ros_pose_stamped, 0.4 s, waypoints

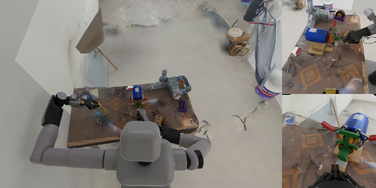R 413 51 130, 80 46 -37, 50 -87 1, 0. L 409 354 278, 24 -65 -72, -94 -33 -1, 21. Camera -120 -3 1292, 52 3 -85, 1 -100 -3
right_pose: {position: {x: 0.4129, y: 0.0513, z: 0.1300}, orientation: {x: -0.800, y: -0.217, z: -0.541, w: 0.143}}
right_gripper: {position: 0.0000}
left_pose: {position: {x: 0.4092, y: 0.3540, z: 0.2782}, orientation: {x: 0.755, y: -0.538, z: 0.309, w: 0.213}}
left_gripper: {position: 0.0207}

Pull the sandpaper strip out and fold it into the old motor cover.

right_pose: {position: {x: 0.4128, y: 0.0517, z: 0.1298}, orientation: {x: -0.801, y: -0.217, z: -0.540, w: 0.142}}
left_pose: {position: {x: 0.3811, y: 0.3741, z: 0.2768}, orientation: {x: 0.756, y: -0.531, z: 0.316, w: 0.216}}
left_gripper: {position: 0.0098}
